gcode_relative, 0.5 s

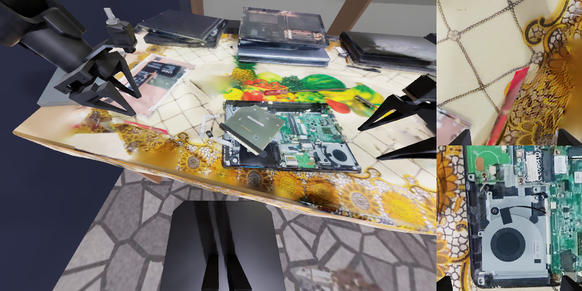R 354 -294 84, 0 34 -94, 100 -8 -3, 69. L 438 220 106, 3 -35 -94, -99 -13 1, 57. Base. Camera 219 27 295, 50 0 -87, 1 -100 0

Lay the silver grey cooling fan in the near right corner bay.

T1 G91 G1 X1.1 Y0.6 Z15.0 A0.4 B-0.8 C0.0 S69.2
T2 G91 G1 X0.0 Y0.0 Z0.0 A0.0 B0.0 C0.0 S58.3
